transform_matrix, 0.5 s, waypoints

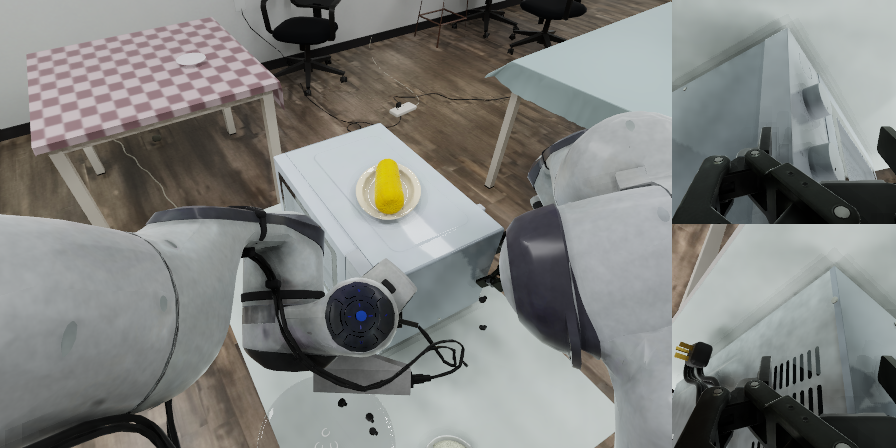R 586 -270 118, 24 57 -79, -94 34 -4, 82. L 416 5 185, 53 -1 -85, 2 100 0, 82. Camera 11 13 826, 71 4 -70, 3 -100 -3
right matrix: -0.244 -0.940 0.237 0.586 -0.752 0.338 0.566 -0.270 -0.613 -0.040 -0.789 0.118; gripper: 0.082
left matrix: -0.849 0.024 0.528 0.416 0.021 1.000 -0.012 0.005 -0.528 0.001 -0.849 0.185; gripper: 0.082

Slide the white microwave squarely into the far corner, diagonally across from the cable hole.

right matrix: -0.271 -0.933 0.238 0.612 -0.738 0.360 0.571 -0.266 -0.618 -0.021 -0.786 0.132
left matrix: -0.844 0.016 0.536 0.442 0.019 1.000 -0.001 0.017 -0.536 0.010 -0.844 0.200
